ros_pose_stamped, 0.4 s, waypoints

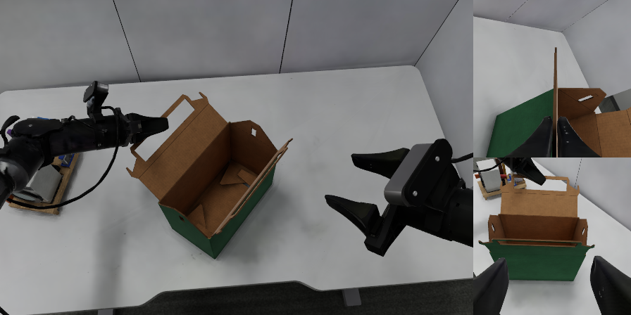R 192 -168 404, 57 65 -51, 78 -63 6, 60. L 399 112 237, 35 -86 -37, -41 -50 76, 2. Camera 12 -15 845, 45 -2 -89, -5 -100 0
right_pose: {position: {x: 0.1916, y: -0.1678, z: 0.4041}, orientation: {x: -0.776, y: -0.388, z: -0.460, w: 0.189}}
right_gripper: {position: 0.0604}
left_pose: {position: {x: 0.3991, y: 0.1124, z: 0.2369}, orientation: {x: 0.824, y: -0.091, z: 0.267, w: 0.492}}
left_gripper: {position: 0.0024}

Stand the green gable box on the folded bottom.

right_pose: {position: {x: 0.1916, y: -0.1678, z: 0.4040}, orientation: {x: -0.776, y: -0.388, z: -0.460, w: 0.188}}
right_gripper: {position: 0.0603}
left_pose: {position: {x: 0.3977, y: 0.1113, z: 0.2354}, orientation: {x: 0.825, y: -0.095, z: 0.260, w: 0.493}}
left_gripper: {position: 0.0176}
